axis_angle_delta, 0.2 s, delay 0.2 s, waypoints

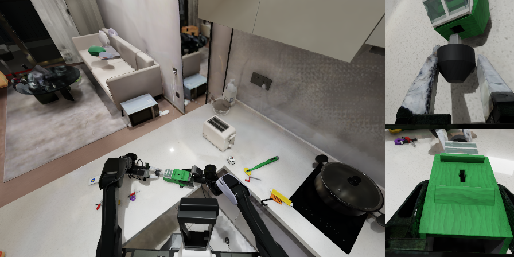R 424 90 64, 14 99 -9, 99 -14 0, 66. L 447 249 48, 16 -88 -45, -83 12 -54, 40. Camera -50 2 966, 70 3 -72, 4 -100 0

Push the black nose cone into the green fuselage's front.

right position: 0.0 0.0 0.0; rotation: -0.23 -0.94 0.25 0.3; gripper: 5.3
left position: -0.2 -0.2 -0.2; rotation: -0.78 -0.11 -0.62 0.1; gripper: 2.7
